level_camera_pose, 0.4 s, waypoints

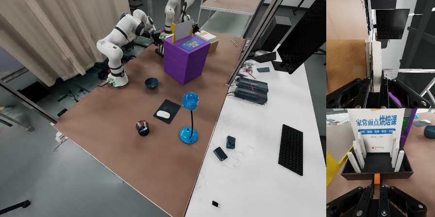R -42 757 1509, 44 70 -57, -79 0 -62, 15. L 492 705 1790, 60 0 -80, 1 -100 1, 20. Camera 861, -1 81 59, 100 1 0
R489689627544570443421500438015 L623676698560500420501400501020

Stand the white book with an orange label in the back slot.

R490689628544571445422500437000 L618654692530496405501400505000
